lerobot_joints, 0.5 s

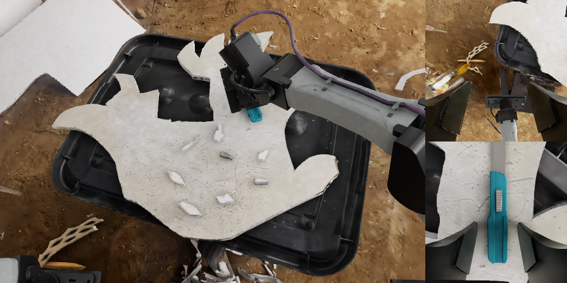R joints 45 138 118 -35 18 22, 437 -24 50, 61 16 -78, 29 -96 3, 61. L joints 12 86 111 -87 6 10, 278 447 302, 47 -1 -88, 0 -100 1, 87. Camera -1 0 709, 44 8 -90, 3 -100 -8
{"right_j1.pos": 45.0, "right_j2.pos": 137.9, "right_j3.pos": 117.6, "right_j4.pos": -35.1, "right_j5.pos": 18.4, "right_j6.pos": 21.8, "right_grip.pos": 71, "left_j1.pos": 11.7, "left_j2.pos": 86.3, "left_j3.pos": 110.6, "left_j4.pos": -87.2, "left_j5.pos": 5.8, "left_j6.pos": 10.0, "left_grip.pos": 100}

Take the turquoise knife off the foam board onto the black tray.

{"right_j1.pos": 44.9, "right_j2.pos": 136.0, "right_j3.pos": 114.3, "right_j4.pos": -32.0, "right_j5.pos": 18.1, "right_j6.pos": 21.8, "right_grip.pos": 70, "left_j1.pos": 11.7, "left_j2.pos": 86.3, "left_j3.pos": 110.6, "left_j4.pos": -87.2, "left_j5.pos": 5.8, "left_j6.pos": 10.0, "left_grip.pos": 100}
